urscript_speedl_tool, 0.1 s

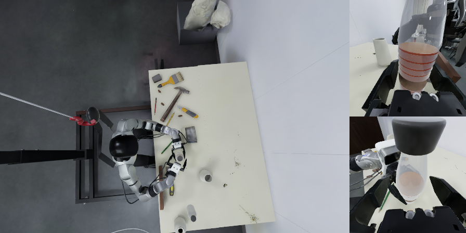R 42 1190 -42, 41 35 84, 90 2 -44, 81. L 46 1228 -53, 24 2 -97, -97 -1 -24, 55. Camera 1360, 1 98 19, 100 -1 0

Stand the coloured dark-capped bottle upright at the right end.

speedl(in_tool([-0.004, -0.001, 0.023, 0.00, 0.00, 0.00]), a=5) # right
rq_move(0) # right
speedl(in_tool([0.000, 0.000, 0.000, 0.00, 0.00, 0.00]), a=5) # left
rq_move(211) # left
